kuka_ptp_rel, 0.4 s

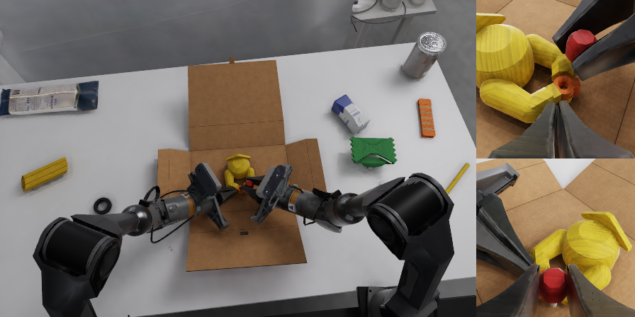R joints 43 113 -30 -27 -50 6, 319 -39 47, 55 70 -45, 78 -62 0, 20. L joints -27 112 -42 54 -40 -23, 312 10 22, 34 -75 -57, -91 -41 0, 0. Camera -2 3 875, 43 -3 -90, -12 -99 -3

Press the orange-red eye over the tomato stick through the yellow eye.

R: PTP_REL {A1 0.52, A2 -5.49, A3 -0.77, A4 -2.18, A5 5.59, A6 3.94}
R: GRIP(0.0)
L: PTP_REL {A1 -0.07, A2 -0.07, A3 0.00, A4 -0.03, A5 0.03, A6 0.29}
